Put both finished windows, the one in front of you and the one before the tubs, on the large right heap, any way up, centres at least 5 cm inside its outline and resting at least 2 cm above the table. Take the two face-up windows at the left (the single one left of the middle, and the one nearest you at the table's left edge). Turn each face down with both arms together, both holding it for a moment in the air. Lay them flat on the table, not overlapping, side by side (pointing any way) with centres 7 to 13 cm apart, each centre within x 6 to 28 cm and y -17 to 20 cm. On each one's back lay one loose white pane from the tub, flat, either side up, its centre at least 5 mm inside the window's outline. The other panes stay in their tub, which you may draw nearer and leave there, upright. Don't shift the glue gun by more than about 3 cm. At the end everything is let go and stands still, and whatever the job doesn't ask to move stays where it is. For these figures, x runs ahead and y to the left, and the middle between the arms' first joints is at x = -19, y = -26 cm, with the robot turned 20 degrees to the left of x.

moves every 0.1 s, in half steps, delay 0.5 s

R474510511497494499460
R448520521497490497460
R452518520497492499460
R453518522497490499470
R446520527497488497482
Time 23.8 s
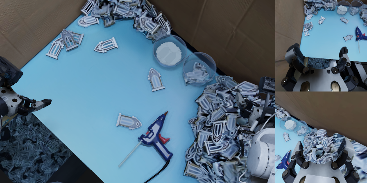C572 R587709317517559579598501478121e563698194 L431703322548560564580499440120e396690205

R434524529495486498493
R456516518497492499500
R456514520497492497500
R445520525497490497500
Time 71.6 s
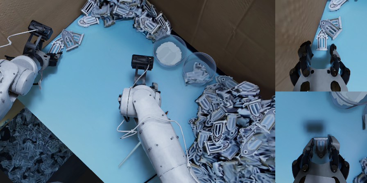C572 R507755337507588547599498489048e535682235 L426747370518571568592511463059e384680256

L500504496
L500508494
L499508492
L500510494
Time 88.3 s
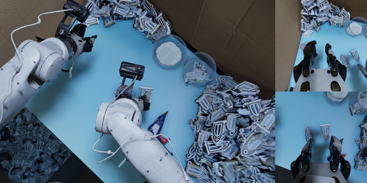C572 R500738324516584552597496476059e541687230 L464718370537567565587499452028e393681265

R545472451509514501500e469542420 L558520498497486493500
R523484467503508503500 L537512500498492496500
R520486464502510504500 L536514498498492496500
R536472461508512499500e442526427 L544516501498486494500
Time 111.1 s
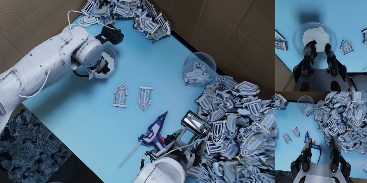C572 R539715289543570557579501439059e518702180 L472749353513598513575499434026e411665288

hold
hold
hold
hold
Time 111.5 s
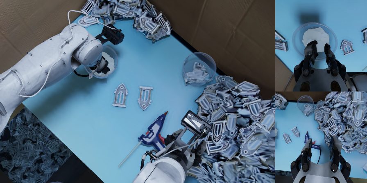C572 R539715289543570557579501439059e518702180 L472749353513598513575499433022e412665288

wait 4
L497484499
L497466499
L503444501
L507428506
L533450491502490499490
L555474475502480499490
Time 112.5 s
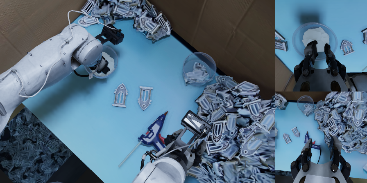C572 R539715289543570557579501439059e518702180 L472749352512598513575499434022e411665288

L562488466501484497504
L559496465501484497500
L560502462500480500490
L564502461500482500490e536502504
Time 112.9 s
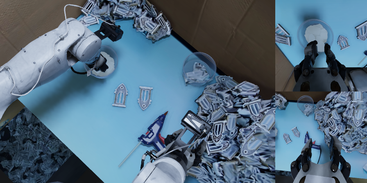C572 R539715289543570557579501439059e518702180 L473739352511599513578500437022e409663289

L564500461500482500504e536498504
L564498465502480499500
L564498465501480497490
L560508467502482499490
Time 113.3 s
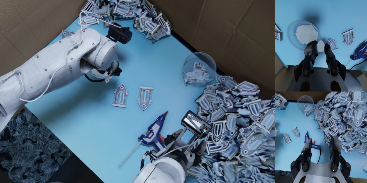C572 R539715289543570557579501439059e518702180 L484739345509598515586500450022e414665288

L556518468500482500504
L552520468500484500500
L531512481500492500490
L518518491
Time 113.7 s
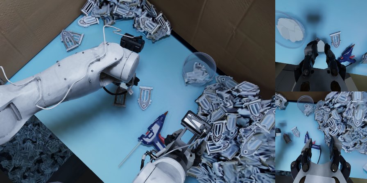C572 R539715289543570557579501439059e518702180 L495739337507598516592499462022e421666288

L512526497500498500504
L512526493
L511520495499498498490
L508516499
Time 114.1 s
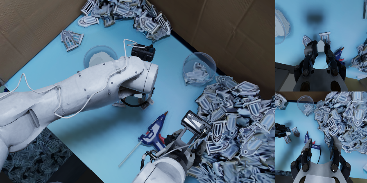C572 R539715289543570557579501439059e518702180 L505743330505598517596499473022e431669286

L507512497500498500504
L507508497
L506508500502498499490
L504508500
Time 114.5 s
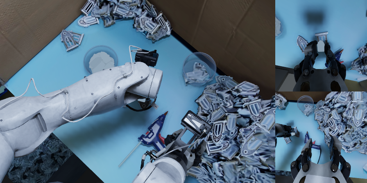C572 R539715289543570557579501439059e518702180 L507748330505598517597499474022e434671284

L506508500500500500504
L507504501
L503500503501500497490e504510490
L503498503e502510490
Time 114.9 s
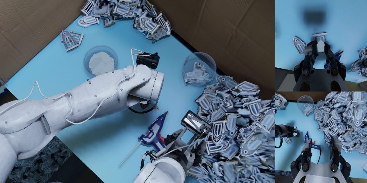C572 R539715289543570557579501439059e518702180 L508751329505598517597500475022e436672283

L505498496497498499504
L506494500
L503494503500500500490
L502498504
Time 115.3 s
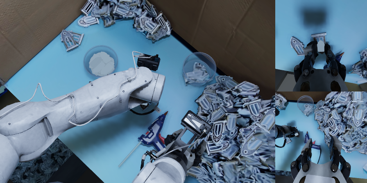C572 R539715289543570557579501439059e518702180 L508753329505598518597500475022e437673282

L501498502500500500504
hold
L501498502500500500490
hold
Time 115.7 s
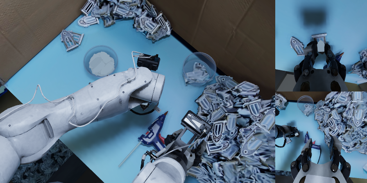C572 R539715289543570557579501439059e518702180 L509753328505598517597499475022e437674281

L500500500500500500504
hold
L500500500500500500490
L500500500500500500514
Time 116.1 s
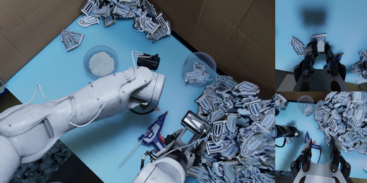C572 R539715289543570557579501439059e518702180 L509753329505598517597499475022e437674281

L500498500500500500507
L500478500506500498500
L501456502512500497500
L500442500516500496500
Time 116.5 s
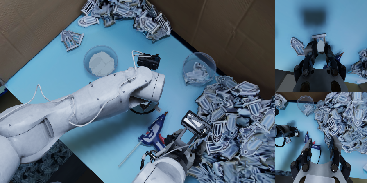C572 R539715289543570557579501439059e518702180 L509752329505598517597499475022e437674281

L500434500517502495500
L477450518510510498500
L455472534500516500500
L446482542499514503500
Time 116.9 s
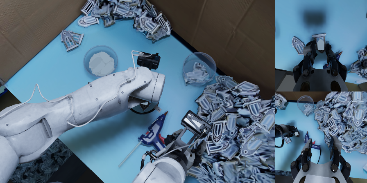C572 R539715289543570557579501439059e518702180 L509748329506598521597499476029e434673282

L448490543497514503500
L446498542493516503500e470490506
L436500550493514503500e471488508
L454502534496508502500
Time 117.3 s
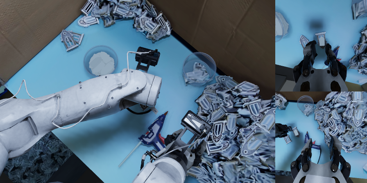C572 R539715289543570557579501439059e518702180 L505738332509596526595500469029e427672284

L455502534495510504500
L450502540493516505500
L435500553493514505500
L454500536496508502500
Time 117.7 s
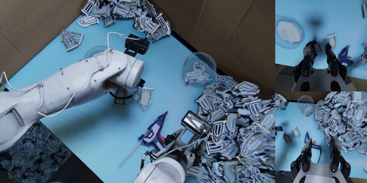C572 R539715289543570557579501439059e518702180 L495737340510597521591500458029e420669287

L455500534496510502500
L449502538493516503500e494470518
L439500547493512505500e497466519
L451498540498508505500
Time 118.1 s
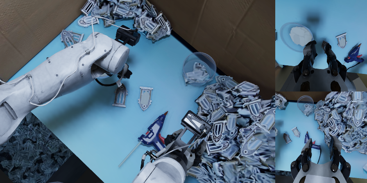C572 R539715289543570557579501439059e518702180 L485738347510598516586500448029e417666288

L469512526499506503500
L477524518499504503500
L481526512498504501500
L487520510
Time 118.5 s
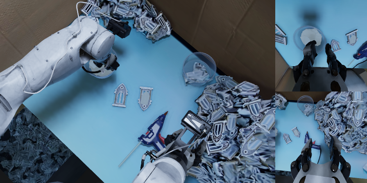C572 R539715289543570557579501439059e518702180 L476738354509599511580499440029e415662290

L489516509498502501500
L492514506
L493510505
L493508505
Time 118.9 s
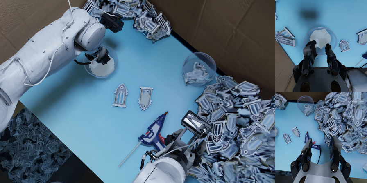C572 R539715289543570557579501439059e518702180 L471742358509599509577499437029e417660291

L493510505499502503500e509490505
L493510505e509490507
L494506507
L497504503
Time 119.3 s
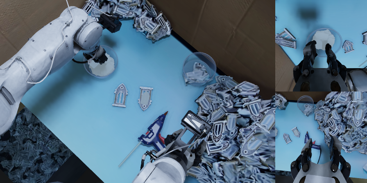C572 R539715289543570557579501439059e518702180 L469744360508599508577499436029e418660292

hold
hold
hold
L502504499
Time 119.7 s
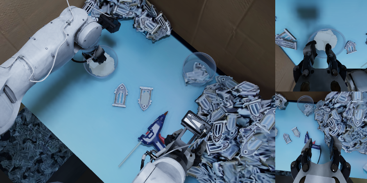C572 R539715289543570557579501439059e518702180 L468746361507599508576499436029e420659292

L502508499
L500510500
L499510498
L497510499
L497510499
